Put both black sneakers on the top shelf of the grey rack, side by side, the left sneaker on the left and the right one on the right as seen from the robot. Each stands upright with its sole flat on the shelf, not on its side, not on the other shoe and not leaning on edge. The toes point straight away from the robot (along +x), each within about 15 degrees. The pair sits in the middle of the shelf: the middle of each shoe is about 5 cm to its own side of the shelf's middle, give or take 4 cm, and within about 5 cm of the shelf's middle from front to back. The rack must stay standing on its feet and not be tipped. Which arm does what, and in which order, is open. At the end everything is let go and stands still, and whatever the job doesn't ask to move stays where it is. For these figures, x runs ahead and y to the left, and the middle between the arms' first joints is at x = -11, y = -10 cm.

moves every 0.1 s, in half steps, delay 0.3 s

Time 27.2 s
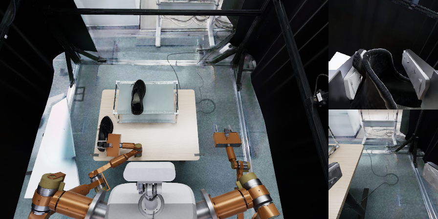C568 R605803345499538593600498502084e614788194 L386824316400497504505470595043e400799260

hold
L499482494498506496500
L499464489498514492500
L500466491499522485500
L498474492497528481500
L496480493487528484500
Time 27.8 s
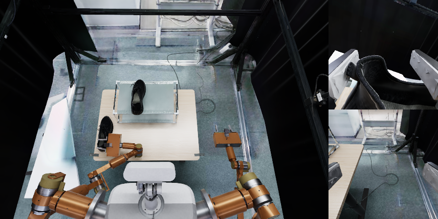C568 R605803345499538593600498502084e614788194 L388821316400500508507470595051e398799259

L494486494476524490500
L496490497476524493500
L498492501476524493500
L499492503474524494500
L499494503474526494500
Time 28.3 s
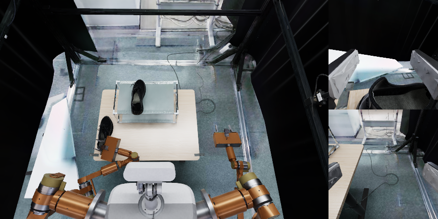C568 R605803345499538593600498502084e614788194 L387815314406516530526480594051e383800251

L498496505473526496500
L498496508473524496500
L499496510473522496500e471496488
L500496509474524498500e472496490
L500498509474524498495
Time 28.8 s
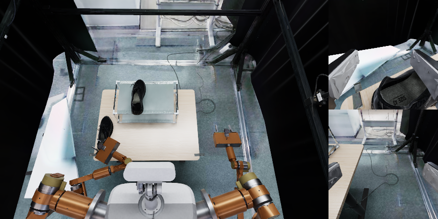C568 R605803345499538593600498502084e614788194 L387813315416531545548501588051e372799249

L499498510472522499495
L500498509471522497500
L500500509471522497500
L499502510472522499495
L499502510472522499495
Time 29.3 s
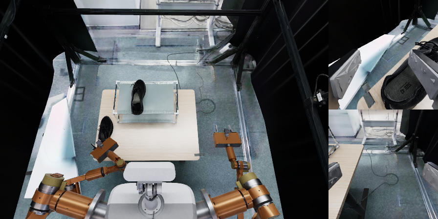C568 R605803345499538593600498502084e614788194 L388812317428546552566522572047e364798249

L501502511470520498500e492498502
L501502511470520498500e499500503
L499504510471518497495
L501504511469516497495
L501504511468516495500
